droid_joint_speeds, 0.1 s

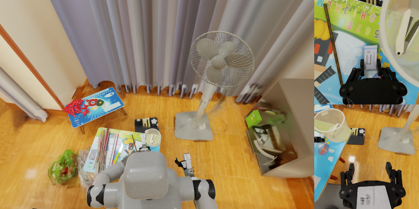R joints -57 15 1 -126 9 13 0, 264 -227 186, 81 13 -57, 16 -99 1, 70. L joints -24 12 70 -69 -78 11 55, 421 52 20, 53 5 -85, 10 -100 1, 26. Camera -103 -13 1482, 55 -4 -84, -5 -100 1

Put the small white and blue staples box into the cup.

[0.00, 0.00, 0.00, 0.00, 0.00, 0.00, 0.00, 0.00, 0.08, 0.25, -0.04, -0.59, -0.07, 0.09, 0.31, 0.76]
